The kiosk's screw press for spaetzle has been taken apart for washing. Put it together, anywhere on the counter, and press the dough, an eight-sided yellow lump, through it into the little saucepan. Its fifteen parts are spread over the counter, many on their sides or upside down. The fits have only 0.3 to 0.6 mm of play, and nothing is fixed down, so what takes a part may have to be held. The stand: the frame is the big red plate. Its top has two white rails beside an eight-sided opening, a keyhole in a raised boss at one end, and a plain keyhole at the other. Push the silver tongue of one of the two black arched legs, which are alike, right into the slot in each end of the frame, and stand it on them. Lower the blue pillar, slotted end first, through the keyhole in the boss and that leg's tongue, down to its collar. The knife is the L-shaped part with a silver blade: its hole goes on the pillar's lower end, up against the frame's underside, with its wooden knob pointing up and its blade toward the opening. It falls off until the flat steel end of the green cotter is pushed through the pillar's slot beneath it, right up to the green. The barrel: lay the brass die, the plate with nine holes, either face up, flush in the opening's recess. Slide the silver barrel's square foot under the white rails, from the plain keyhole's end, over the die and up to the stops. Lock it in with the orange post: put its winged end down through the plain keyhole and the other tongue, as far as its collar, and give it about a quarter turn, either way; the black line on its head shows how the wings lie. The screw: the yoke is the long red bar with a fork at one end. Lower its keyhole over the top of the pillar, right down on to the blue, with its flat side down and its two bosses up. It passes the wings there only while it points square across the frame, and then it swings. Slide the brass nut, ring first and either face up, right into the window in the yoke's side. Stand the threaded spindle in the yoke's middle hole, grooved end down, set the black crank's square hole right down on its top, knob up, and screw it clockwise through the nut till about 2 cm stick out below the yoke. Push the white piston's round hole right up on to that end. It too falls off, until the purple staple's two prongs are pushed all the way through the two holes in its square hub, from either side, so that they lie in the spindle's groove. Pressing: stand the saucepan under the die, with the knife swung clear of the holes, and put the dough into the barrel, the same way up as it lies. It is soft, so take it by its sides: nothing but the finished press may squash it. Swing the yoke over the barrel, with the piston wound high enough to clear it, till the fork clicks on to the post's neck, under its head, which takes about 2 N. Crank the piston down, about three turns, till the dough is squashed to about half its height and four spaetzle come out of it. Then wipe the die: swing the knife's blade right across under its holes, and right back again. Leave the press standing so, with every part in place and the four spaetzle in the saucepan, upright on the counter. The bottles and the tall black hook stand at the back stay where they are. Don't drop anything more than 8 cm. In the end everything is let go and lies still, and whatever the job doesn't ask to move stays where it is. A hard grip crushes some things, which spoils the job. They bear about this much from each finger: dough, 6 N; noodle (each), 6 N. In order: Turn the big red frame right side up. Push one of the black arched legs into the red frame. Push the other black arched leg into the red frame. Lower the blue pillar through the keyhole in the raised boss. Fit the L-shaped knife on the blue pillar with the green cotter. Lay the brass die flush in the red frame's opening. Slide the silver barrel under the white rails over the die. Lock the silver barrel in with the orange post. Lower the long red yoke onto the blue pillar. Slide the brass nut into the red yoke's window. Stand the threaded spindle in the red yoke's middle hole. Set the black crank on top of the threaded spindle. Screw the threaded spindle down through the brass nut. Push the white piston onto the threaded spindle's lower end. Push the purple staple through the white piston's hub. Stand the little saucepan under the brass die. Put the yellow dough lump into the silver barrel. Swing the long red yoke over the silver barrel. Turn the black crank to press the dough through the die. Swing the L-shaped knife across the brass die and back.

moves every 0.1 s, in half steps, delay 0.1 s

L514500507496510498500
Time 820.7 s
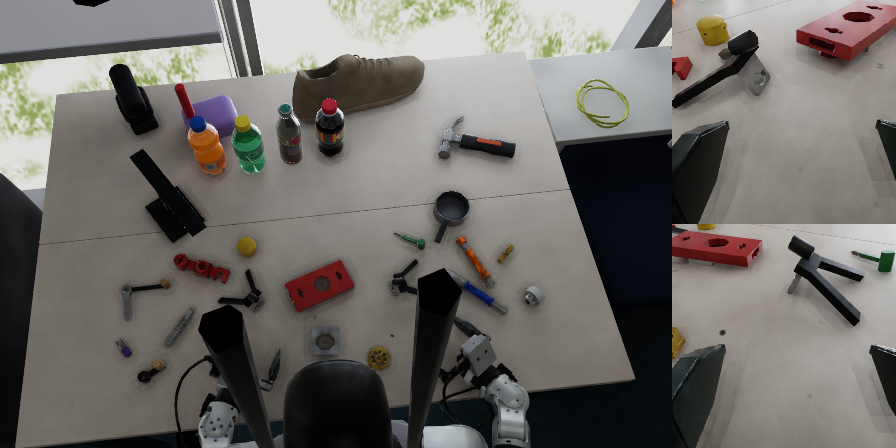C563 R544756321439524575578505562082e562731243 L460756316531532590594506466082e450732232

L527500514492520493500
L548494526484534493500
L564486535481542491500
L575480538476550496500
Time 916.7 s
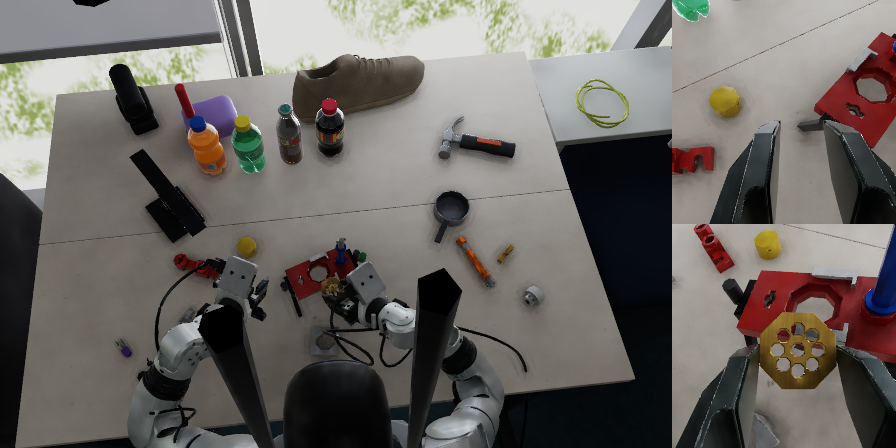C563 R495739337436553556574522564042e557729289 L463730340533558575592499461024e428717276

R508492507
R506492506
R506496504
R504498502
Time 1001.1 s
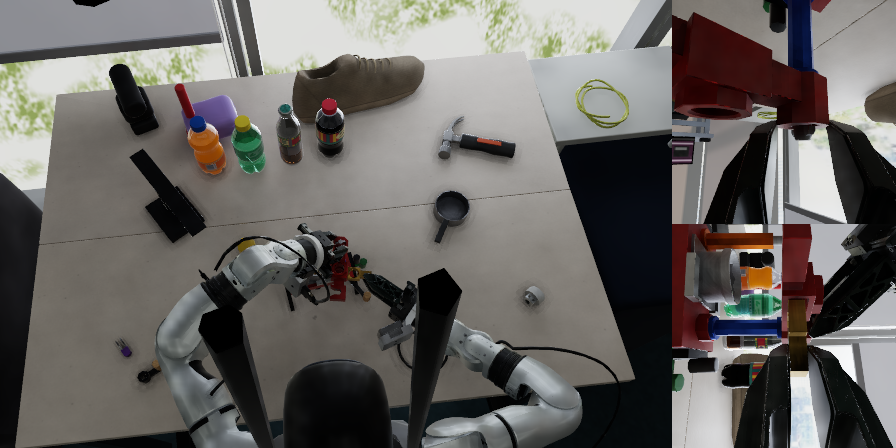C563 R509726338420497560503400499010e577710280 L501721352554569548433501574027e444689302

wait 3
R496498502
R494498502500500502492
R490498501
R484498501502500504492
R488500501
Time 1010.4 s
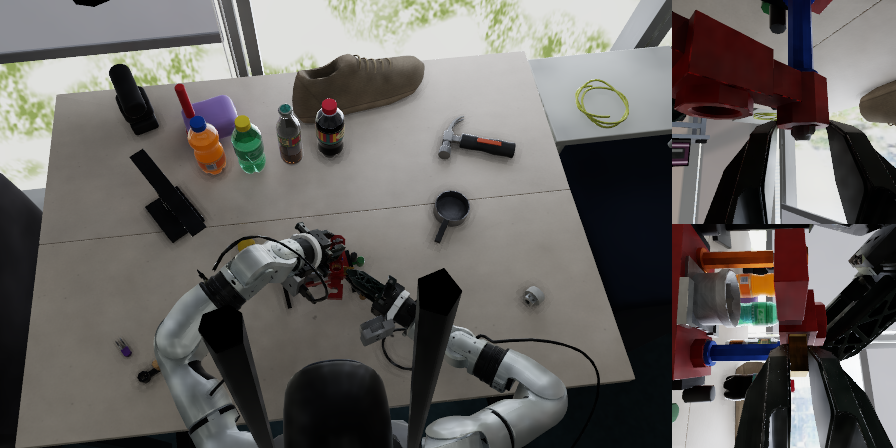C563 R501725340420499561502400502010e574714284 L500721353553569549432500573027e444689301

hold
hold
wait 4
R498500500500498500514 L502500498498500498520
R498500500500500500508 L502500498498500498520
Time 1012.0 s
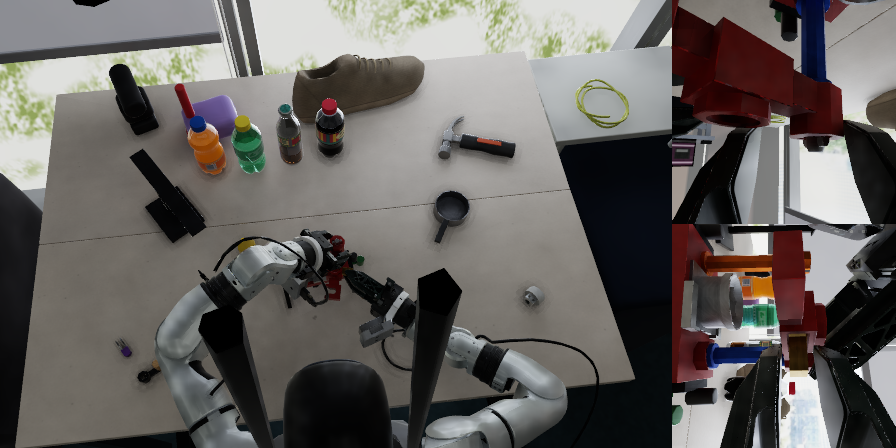C563 R501726340420500560502400502018e575713284 L501722352554570547433502574045e443689301

R521500486 L487474489
R528500478 L481468483
R526500474 L484466477
R520498477 L478470476494490498500
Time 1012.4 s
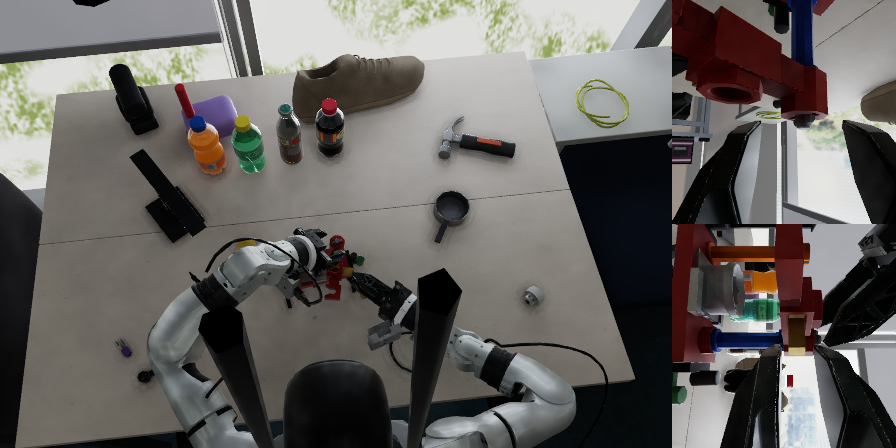C563 R506726337420500561500400501018e577711281 L497718350554569548433501574045e441687299

R515498483 L470476478492478495500
R507500488 L450488474487460489500
R503502492 L432500471485450485500
R498502496 L418514466480442478500
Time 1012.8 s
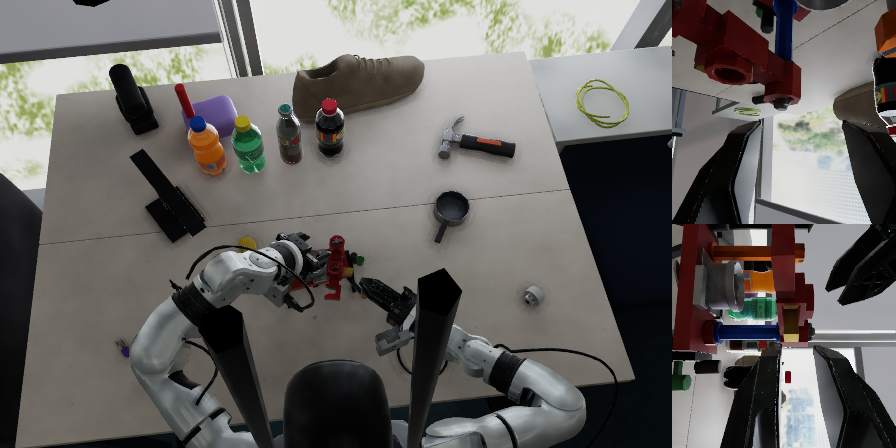C563 R508725335420499560501400500018e578709279 L485716347543570558415508553045e433687292

R500504496 L416520466478438476500
R500506498 L414530466474432474500
R500504498 L412536467472428472500
R500504498 L412542469468424470500
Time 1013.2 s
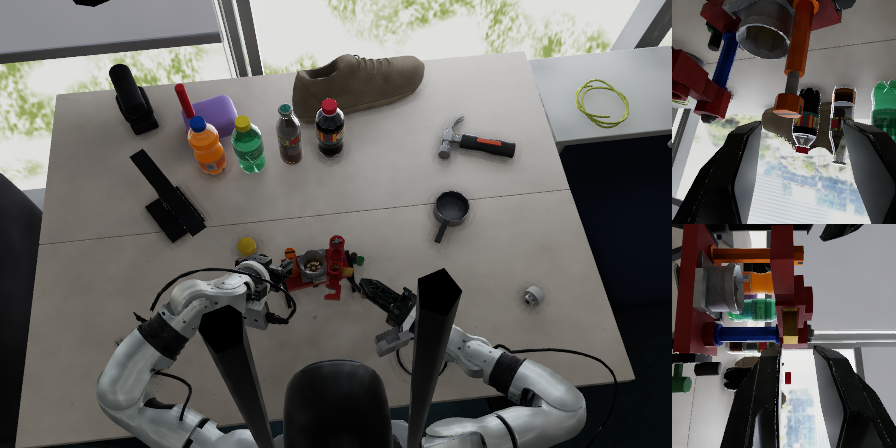C563 R508725335420499560501400501018e578709279 L469720342528573562404523517045e426688283

L410548471466422469500
L412554473464420471500
L412560473462418475500
L414562476463416479500
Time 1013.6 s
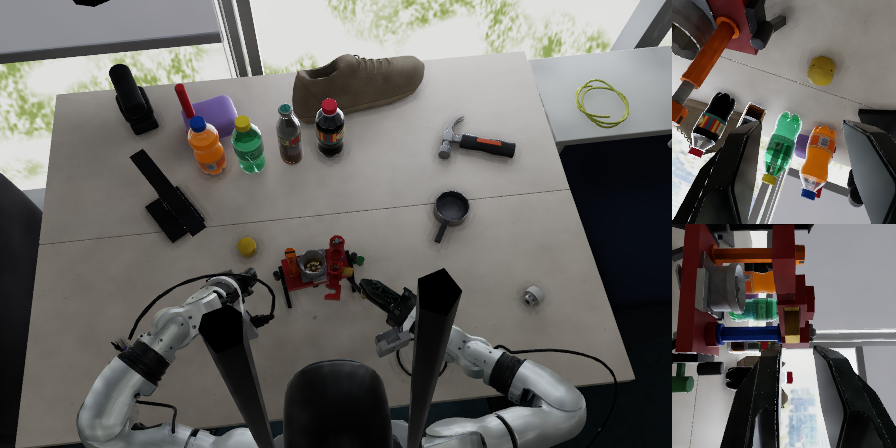C563 R508725335420500560502400502018e578709279 L453728338510581557413535465045e422689275

L416566476463414483500
L417564480465412491500
L419564482464412495500
L429562483468410500500e511542535
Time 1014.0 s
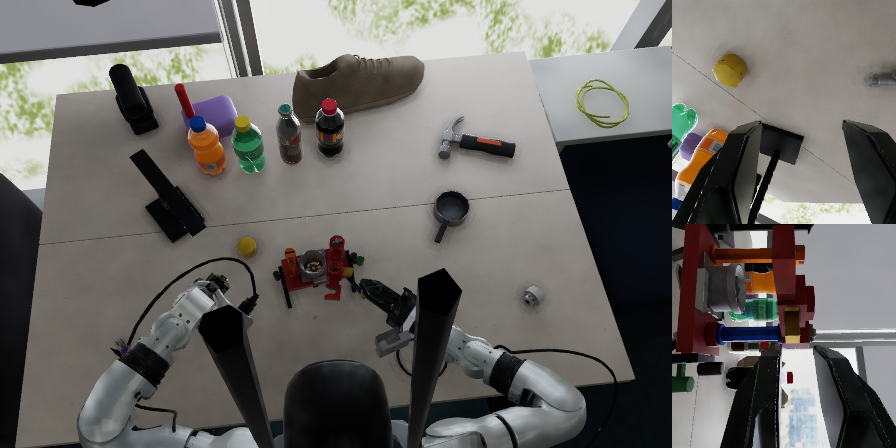C563 R508725335420500560502400502018e578709279 L439738336490591541444529422045e422692276

L431560483470410502500e515546541
L442546492478408504500
L444536498480406505500
L458534497480412503500
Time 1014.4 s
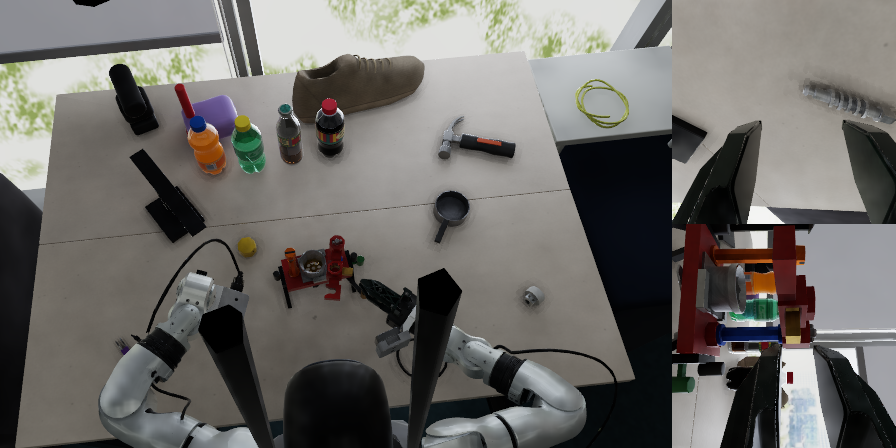C563 R508725335420500560502400502018e578709279 L430747334475596515492513401045e426698284

L464532495480416501500
L474526494484436499500
L480520495488452499500e528496532
L484510495494474500500e513490517
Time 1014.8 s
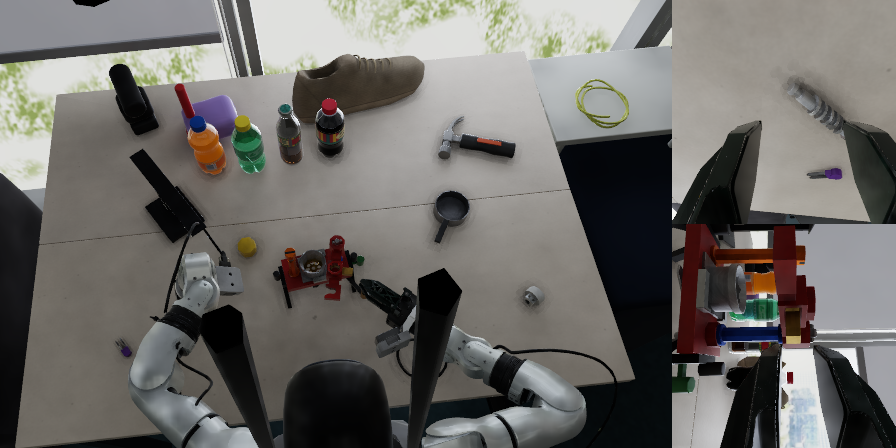C563 R508725335420500560502400502018e578709279 L426752334473596495532504405045e432702292

L494508494496488500500
L497508492
L498504496
L498504496
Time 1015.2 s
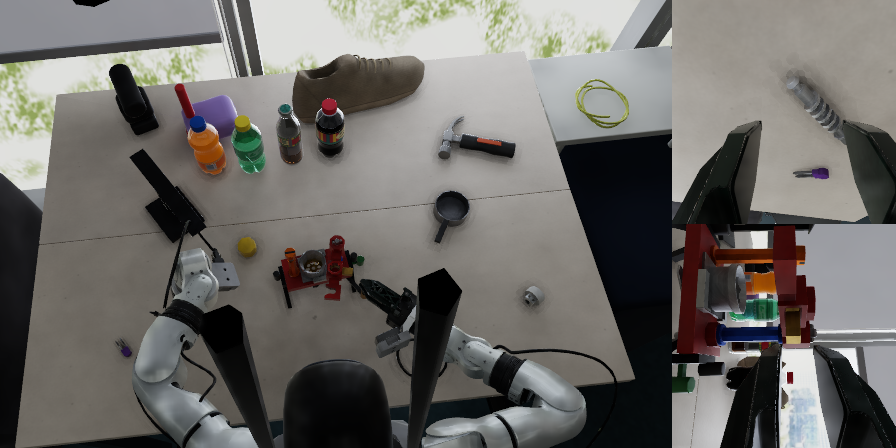C563 R508725335420500560502400502018e578709279 L425752334473596493537504407045e433701293

L498504496
L498502498
L498502498
hold
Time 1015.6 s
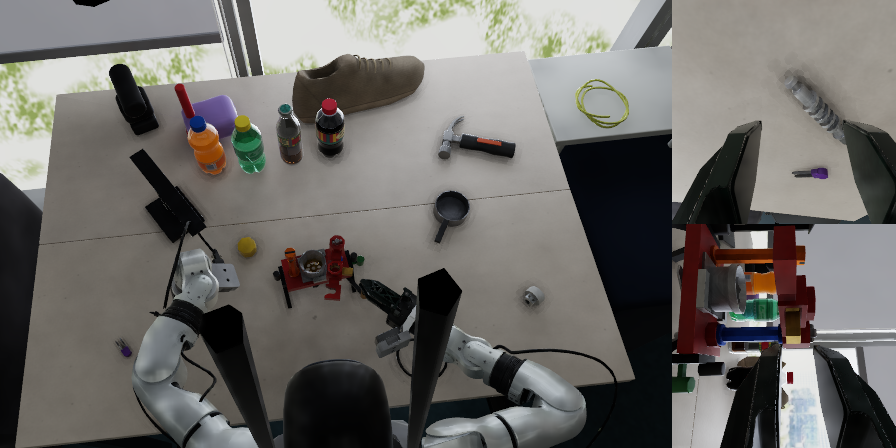C563 R508725335420500560502400502018e578709279 L425752334473596493537503407045e433701292

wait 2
L496500494509490487500
L493498487520482473500
L488494477535470456500
L490488475546466447500
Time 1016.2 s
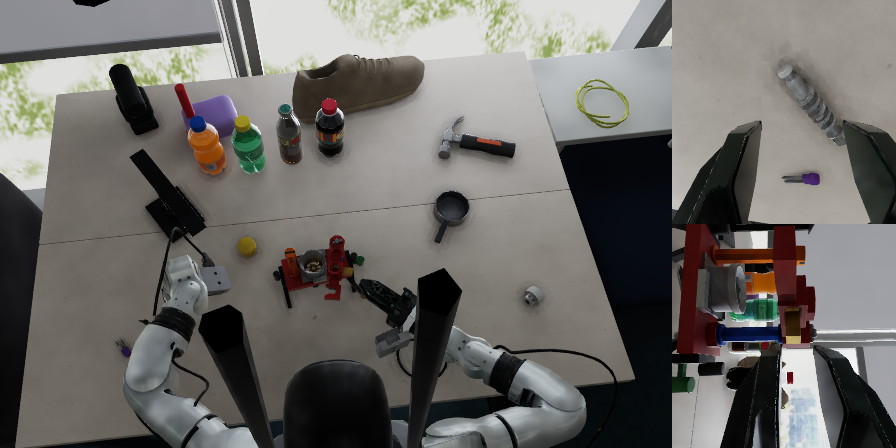C563 R508725335420500560502400502018e578709279 L422753330485599498547506412045e428700285

L490482473555462440495
L495476482559462436495
L499472490563462436494
L500468500567462437500
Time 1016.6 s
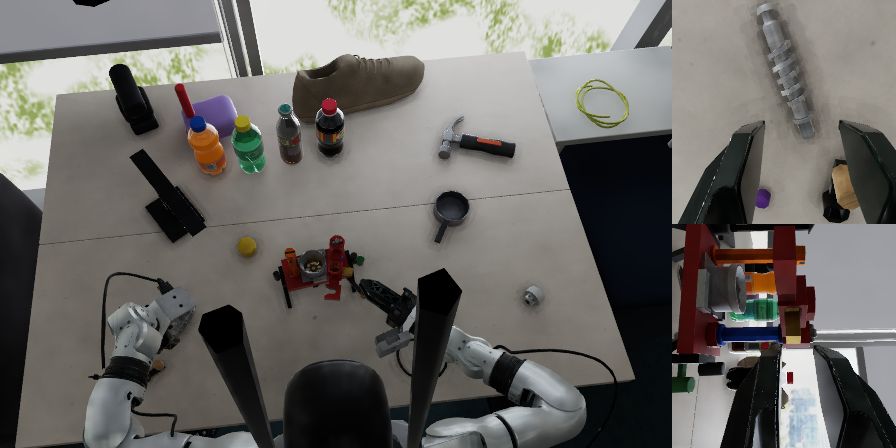C563 R508725335420500560502400502018e578709279 L416756318517595527573506432039e420697267

L501476512562464442500
L502474530562466446500
L501484536547476463500
L498500524530482478500
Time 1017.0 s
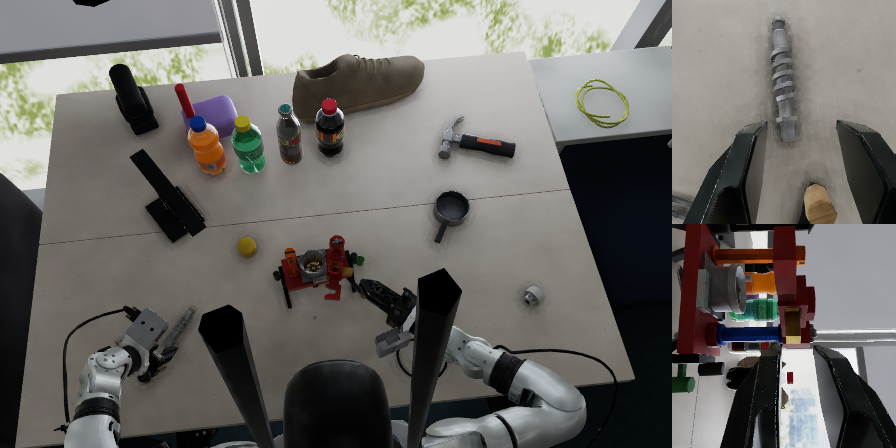C563 R508725335420500560502400502018e578709279 L417756318533577555585501447038e419695259

L499500516515490491500
L496498506506496496500
L494496502
L494498500
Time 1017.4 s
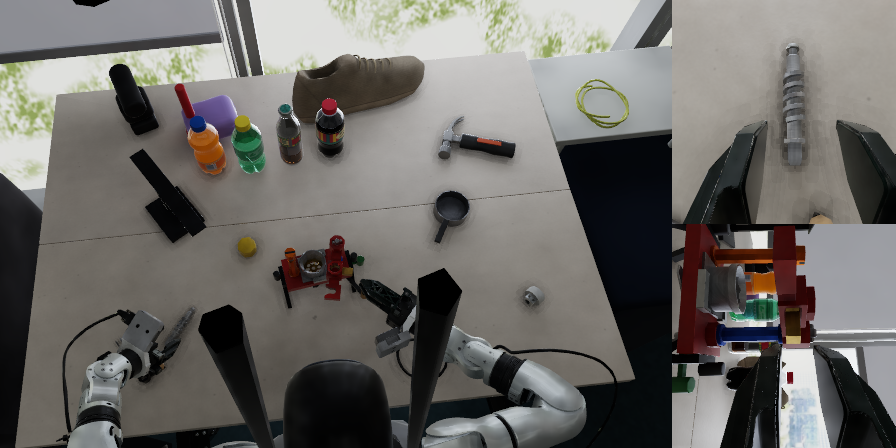C563 R508725335420500560502400502018e578709279 L417756321534572561587501450038e419697258

hold
hold
hold
L504510506498500496500
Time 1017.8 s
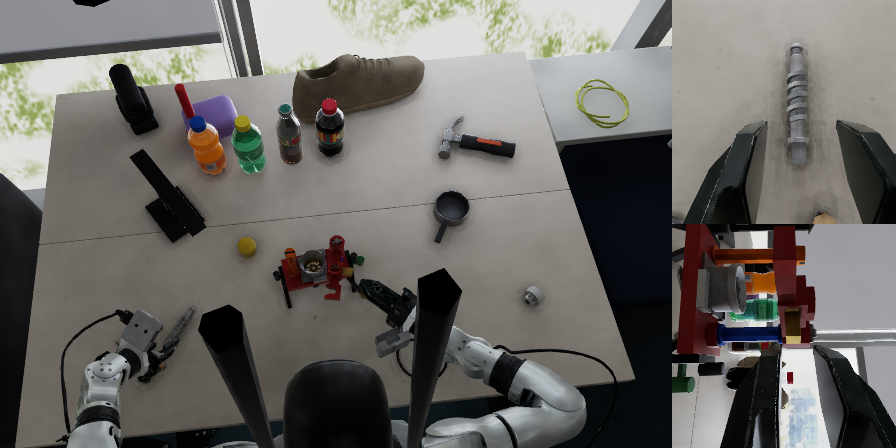C563 R508725335420500560502400502018e578709279 L417756321534571561587501451038e419699259

L507520515496500494500
L505522510494500496500
L500522504492500499500
L502520504494502500500
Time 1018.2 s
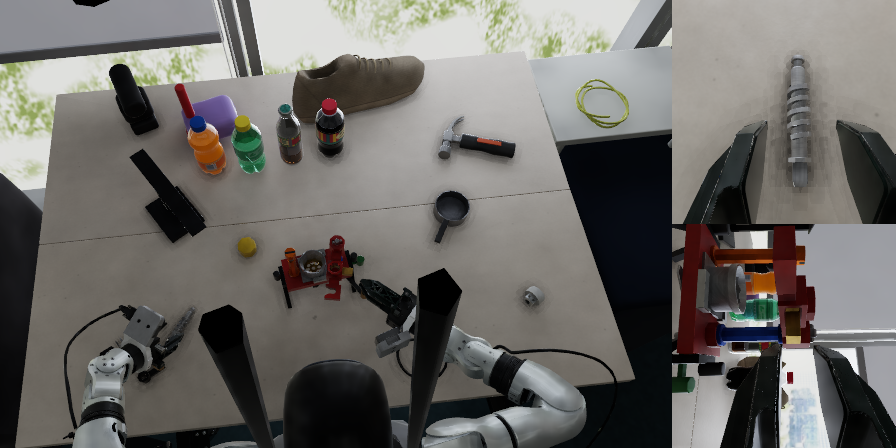C563 R508725335420500560502400502018e578709279 L418758324537571561587497451038e420703260

L503520508
L502518506
L502514502
L504514502
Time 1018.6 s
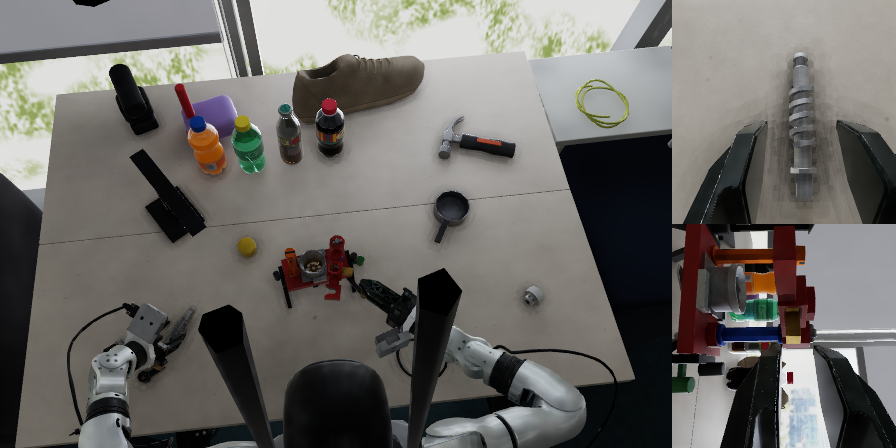C563 R508725335420500560502400502018e578709279 L419761325537571560587496450038e420705262

L506512506
L506512506
L502508502496502502462
L500504500496500500462
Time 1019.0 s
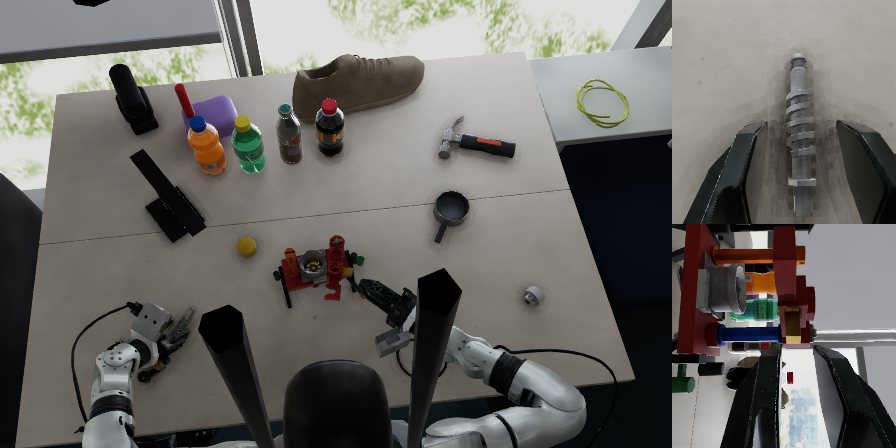C563 R508725335420500560502400502018e578709279 L420762326537571559587496450019e420707263

L502502500498500500476
L502502500500502500485
L502502500500502500485
L502502498498500500485
